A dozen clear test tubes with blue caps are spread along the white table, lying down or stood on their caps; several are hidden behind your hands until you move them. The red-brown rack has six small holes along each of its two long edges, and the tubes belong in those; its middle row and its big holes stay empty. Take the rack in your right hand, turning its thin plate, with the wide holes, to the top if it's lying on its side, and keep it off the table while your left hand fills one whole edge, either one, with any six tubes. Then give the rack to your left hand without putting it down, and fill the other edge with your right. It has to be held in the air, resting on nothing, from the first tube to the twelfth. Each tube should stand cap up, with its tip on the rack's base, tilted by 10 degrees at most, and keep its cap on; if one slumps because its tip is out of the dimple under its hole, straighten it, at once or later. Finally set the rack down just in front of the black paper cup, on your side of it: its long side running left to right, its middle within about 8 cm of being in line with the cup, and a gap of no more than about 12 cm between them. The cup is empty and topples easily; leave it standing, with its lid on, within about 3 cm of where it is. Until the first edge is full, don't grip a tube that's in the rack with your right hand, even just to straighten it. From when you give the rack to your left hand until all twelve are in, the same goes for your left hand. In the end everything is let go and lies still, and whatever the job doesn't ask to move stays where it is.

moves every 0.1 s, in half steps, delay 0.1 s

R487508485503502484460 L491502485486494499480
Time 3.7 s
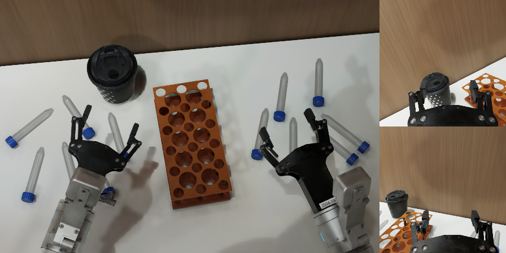C565 R536696348459487590591498541071e590714213 L468699351530492595592527473070e424708211

R476514470504506468460 L480504471472490496480
R468520462504506462470 L476498464470490496486
R466518462506504462490 L476498464468488498500
R466520464504504462500 L476496464468488496500
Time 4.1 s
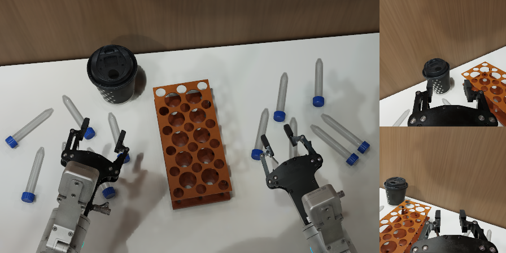C565 R530699341461493592589473536030e592713210 L463701345522515596595519475050e422708207

R468518464504506462500 L478494465470488496500
R468518462506506462500 L476496464470488496500
R466520462504506462500 L478496465470488496500
R466520464504506462500 L476494468470488496500
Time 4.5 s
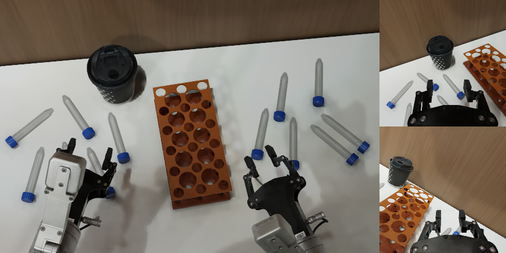C565 R524703334465501594579447530030e594713209 L458702337514538592597512480050e424709208

R466516464506504464500 L478490471470488496500
R466518466506504464500 L476490470472488496500
R466518468506506462500 L478490471472488494500e445462541
R464516468506506462500 L472496472470488496500
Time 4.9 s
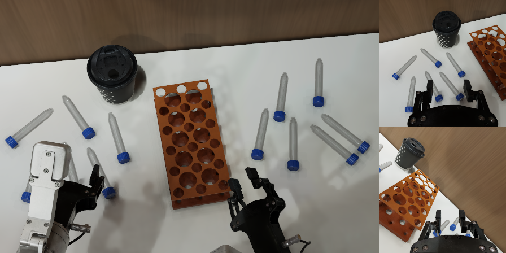C565 R518707328470506595565428525030e595713209 L455702331509554583599505486050e426708213

R462516468506504464500 L464504466464488500500e405426548
R462518472506504464500 L475510488458486501500e439428578
R464522474504504462500 L485510511454484501500e441402604
R463524476504504462500 L493504516466488502500e449412583
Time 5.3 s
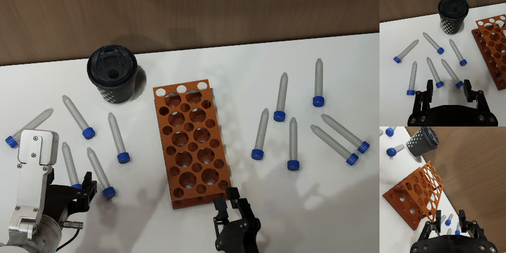C565 R511712321477510597540410519030e592713213 L453704328507571570600498492050e414698222

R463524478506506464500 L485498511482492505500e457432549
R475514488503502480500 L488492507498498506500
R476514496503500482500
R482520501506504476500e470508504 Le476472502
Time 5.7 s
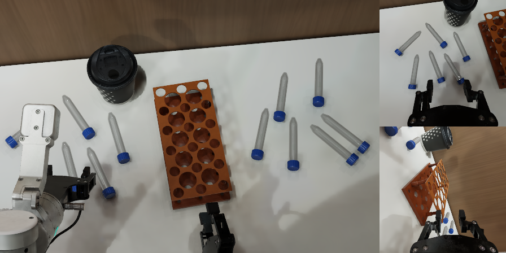C565 R506717318482511598523404515030e588714218 L452703330503576565600500496050e408688230

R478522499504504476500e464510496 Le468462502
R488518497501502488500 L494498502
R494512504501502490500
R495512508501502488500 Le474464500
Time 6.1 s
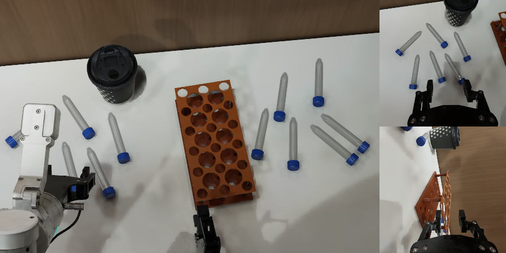C565 R503720318485511598512402513030e584715218 L451703330503576565600500496050e405685230

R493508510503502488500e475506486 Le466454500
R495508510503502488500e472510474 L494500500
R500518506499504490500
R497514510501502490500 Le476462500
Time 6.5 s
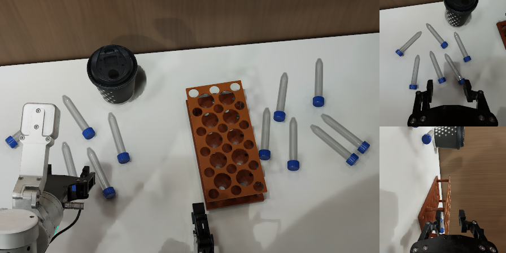C565 R502722320488511599502401512030e580715217 L451703330502576565600500496050e401680230

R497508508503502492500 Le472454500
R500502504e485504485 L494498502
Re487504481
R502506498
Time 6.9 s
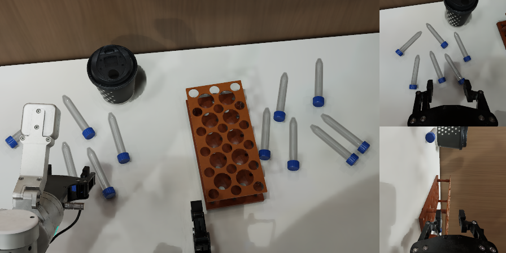C565 R502723321489510599499401510030e578716217 L451703330502576565600501496050e399677230

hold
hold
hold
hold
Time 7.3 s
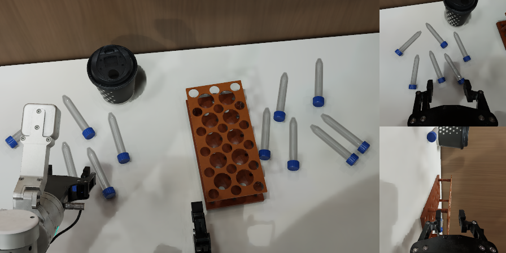C565 R502723320489510599499401510030e578716216 L452703330503576565600500496050e399676230

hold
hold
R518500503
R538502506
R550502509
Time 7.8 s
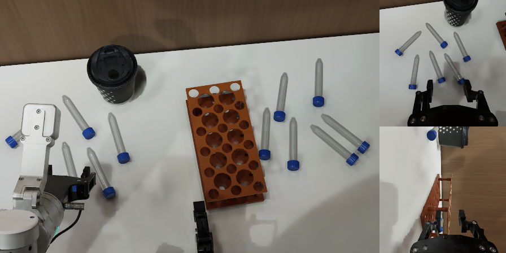C565 R505723321489510599499401510030e580716215 L452703330503576565600500496050e399675230

R548502509500502500500e518500471
R543502517e510500473
R543506521
R528502532
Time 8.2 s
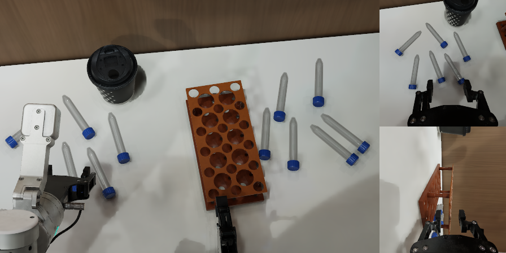C565 R513724324489511599499401511030e583716212 L452703330503576565600500496050e399675230

R513504541
R503500542
R500496536
R499496520502500500471
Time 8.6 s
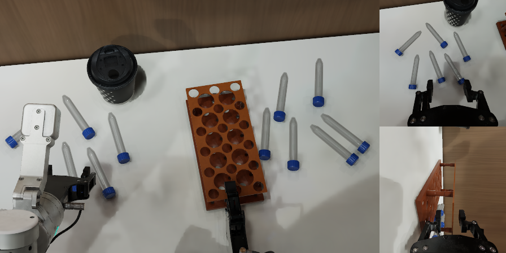C565 R515726331489511599499401511030e584715214 L452703330503576565600500496050e399675230

R499496508502500500471
R498496502500500500483
R498504500498500500495
R498504500498500500495
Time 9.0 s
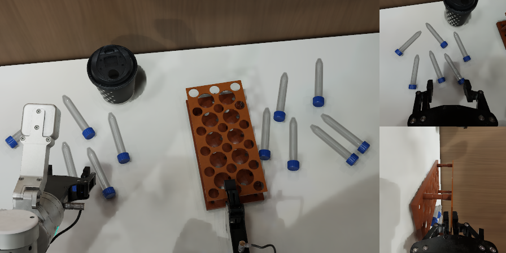C565 R515724333490510599499400510006e583715216 L452703330503576565600500496050e399675230

R500504500498500500495
R500492500502500500495
R500480500504500502495
R500464500508500503495
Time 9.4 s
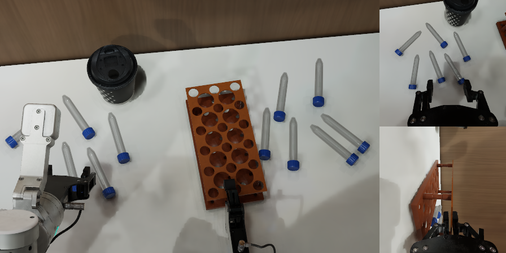C565 R515723333489509599499400509005e583715216 L452703330503576565600500496050e399675230

R502454500512500501496
R502448500514502499500
R502442502516502501500
R500458504510500501500
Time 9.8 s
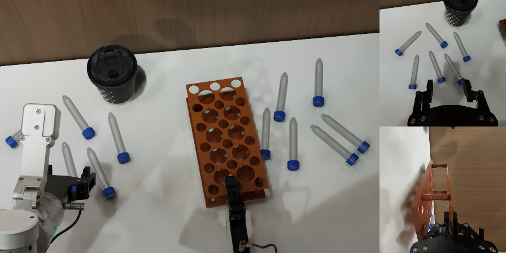C565 R515717332490504599500400504004e583715216 L452703330503576565600500496050e399675230

R502476502
R504484502
R502486502
R502486502
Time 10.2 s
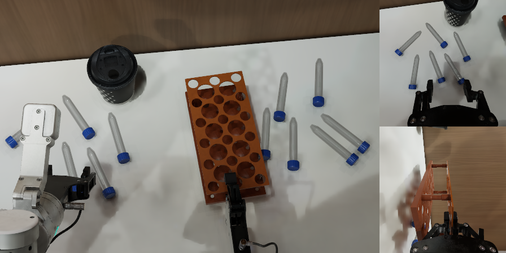C565 R515714332490502599500400502004e584715217 L452703330503576565600500496050e399675230

R502486502
R502490502
R502494502
hold
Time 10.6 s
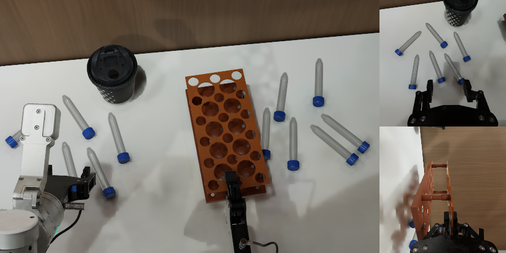C565 R515713333490501599500400501004e584715217 L452703330503576565600500496050e399675230

hold
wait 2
R502482498500484500497 L498492500500514506478
R502466496500470500497 L498486500501528514478
R512464493502466500497 L488482503503532518485
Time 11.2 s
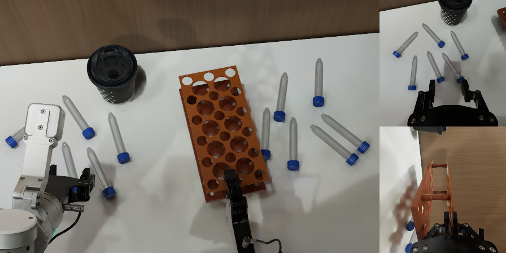C565 R515709332479500598500400500004e590713217 L452702330506576564599505485032e397673230

R513466487500466500497 L486486503501532518500e474452492
R519470485500466500497 L480492505501532518500e471444490
R519470485500464500497 L476498506503532520500
R523474483500466498497 L478504505503530518500
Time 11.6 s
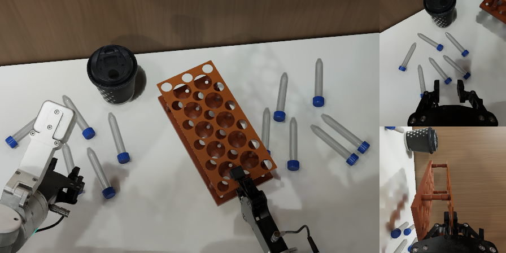C565 R516703330457499590501400500004e605707218 L450700330512577563592516464029e393666228

R523472483500466498497 L480508503501532518500
R523474481500466500497 L478508503501532520500e481438491
R527472484500466500497 L478508503503530518500e484438493
R527476484500466498497 L478506505503532520500
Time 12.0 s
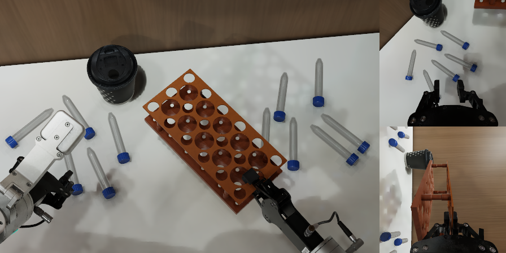C565 R520697326434499575501400500004e619697218 L448702331518578561577527443029e390657226

R529476486502468498497 L480508505501532520500
R529474484500466498497 L482508505501532518500
R529474486500466500497 L480510503501532518500
R531474488502468500497 L480512503503530518500
